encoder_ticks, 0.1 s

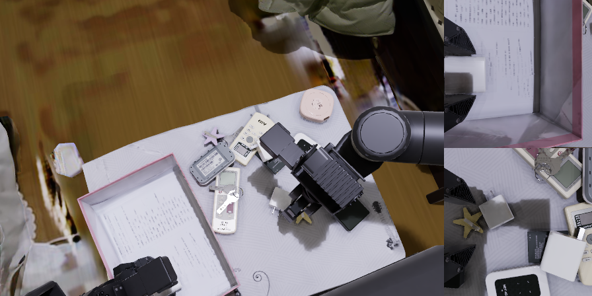R joints -44 -49 78 -110 -122 49 -67, 260 -149 47, 0 0 -100, 42 -91 0, 56. L joints -6 70 -57 -135 14 47 -19, 191 166 38, 8 -40 -91, -98 -19 0, 58. Camera 159 55 905, 29 -9 -95, -29 -96 0
1550,1494,2940,792,656,2601,1282,56,1985,2845,1397,513,2209,2579,1830,58

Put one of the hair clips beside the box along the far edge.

1557,1499,2950,779,670,2603,1279,55,1985,2844,1397,512,2209,2581,1830,62
